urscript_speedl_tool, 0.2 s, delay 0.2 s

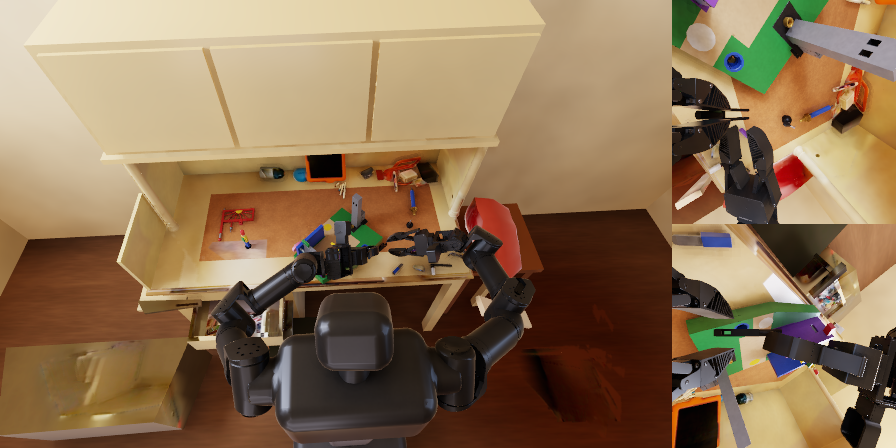R 186 1156 674, -90 41 14, -24 -75 61, 35. L 122 1137 645, 62 58 53, 78 -53 -34, 10. Camera 1249, -1 83 55, 100 1 0

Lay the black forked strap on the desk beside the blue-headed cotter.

speedl(in_tool([0.002, 0.001, 0.026, 0.00, 0.00, 0.00]), a=5) # right
rq_move(162) # right
speedl(in_tool([0.000, 0.000, 0.000, 0.00, 0.00, 0.00]), a=5) # left
rq_move(255) # left
